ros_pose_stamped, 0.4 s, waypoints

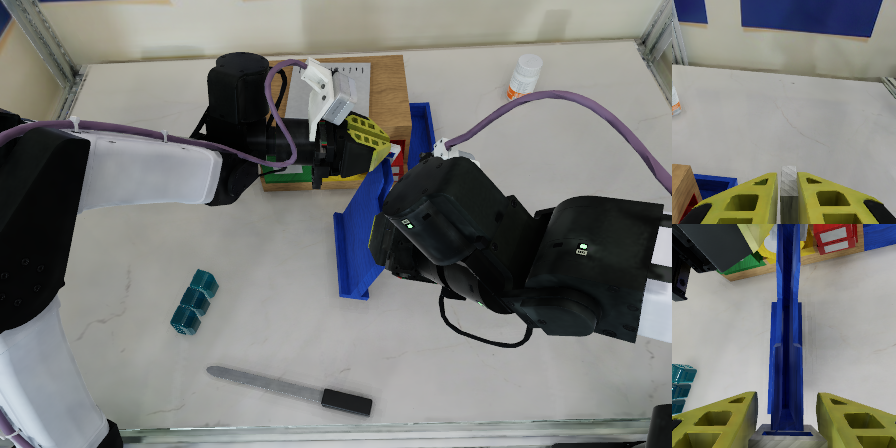R 231 -37 167, 63 33 -70, 3 -91 -40, 28. L 361 -27 174, 5 -99 -16, -99 -7 8, 8. Camera -41 14 619, 54 4 -84, -1 -100 -5
right_pose: {position: {x: 0.2315, y: -0.0370, z: 0.1672}, orientation: {x: -0.922, y: 0.056, z: -0.329, w: 0.199}}
right_gripper: {position: 0.0277}
left_pose: {position: {x: 0.3615, y: -0.0266, z: 0.1744}, orientation: {x: 0.573, y: -0.501, z: 0.452, w: 0.465}}
left_gripper: {position: 0.0078}

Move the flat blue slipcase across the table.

right_pose: {position: {x: 0.2313, y: -0.0374, z: 0.1676}, orientation: {x: -0.921, y: 0.056, z: -0.329, w: 0.199}}
right_gripper: {position: 0.0000}
left_pose: {position: {x: 0.3617, y: -0.0249, z: 0.1752}, orientation: {x: 0.571, y: -0.503, z: 0.455, w: 0.463}}
left_gripper: {position: 0.0274}
